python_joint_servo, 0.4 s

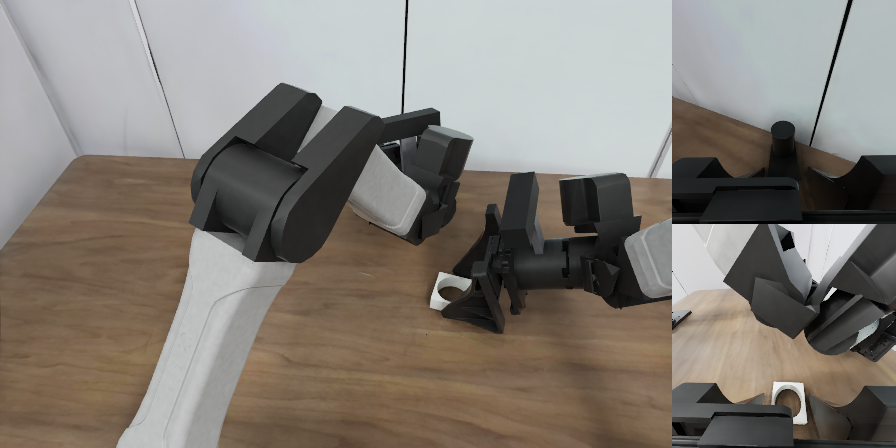R joints 17 107 43 23 -53 -35, 332 -20 18, 20 90 -39, 98 -21 1, 68. L joints -30 133 79 26 -51 -23, 533 85 18, 87 40 -30, 42 -91 0, 65. Camera -99 48 558, 70 14 -70, 14 -99 -5
right.servo_j([0.301, 1.873, 0.753, 0.410, -0.923, -0.609])
right.gripper.move(0.068)
left.servo_j([-0.518, 2.320, 1.378, 0.450, -0.886, -0.394])
left.gripper.move(0.065)

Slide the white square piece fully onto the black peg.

right.servo_j([0.300, 1.878, 0.749, 0.410, -0.900, -0.601])
left.servo_j([-0.504, 2.326, 1.373, 0.456, -0.861, -0.387])
left.gripper.move(0.064)
